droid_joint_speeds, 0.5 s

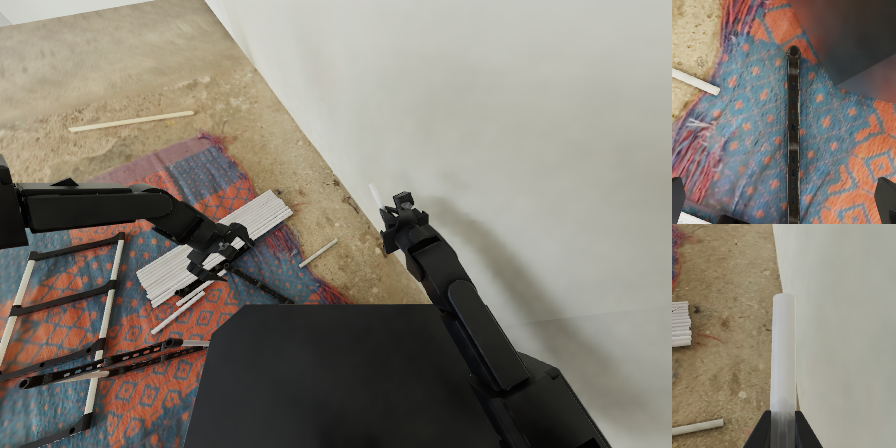R joints 8 13 22 -114 0 0 34, 492 -93 346, 87 32 -37, 40 -91 15, 11. L joints 69 -56 -114 92 7 -46 7, 406 279 250, -18 -39 -90, -88 47 -3, 99. Torso joints 317. Base. Camera 217 24 771, 49 0 -87, 0 -100 0

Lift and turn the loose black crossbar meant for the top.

[0.00, 0.00, 0.00, 0.00, 0.00, 0.00, 0.00, 1.00, -0.33, 0.18, 0.02, -0.33, -0.24, 0.17, 0.19, 0.01, 0.000, 0.000, 0.000, 0.000]
